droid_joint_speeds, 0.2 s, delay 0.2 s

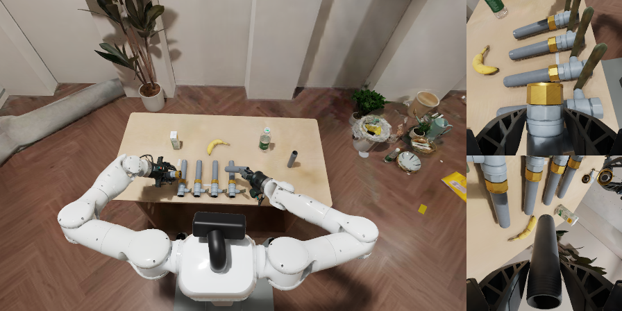R joints -24 -20 -5 -120 -60 4 8, 455 -72 197, 65 65 -40, -25 68 69, 33. L joints 13 -15 9 -86 -33 -12 -49, 445 274 118, 26 -61 -75, -96 -5 -29, 40. Camera -153 -35 1273, 54 1 -84, 6 -100 2

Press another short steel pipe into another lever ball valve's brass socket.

[-0.27, -0.15, -0.08, -0.11, -0.15, 0.56, -0.32, 0.78, -0.02, -0.14, -0.03, -0.07, 0.06, -0.17, 0.04, 0.72]
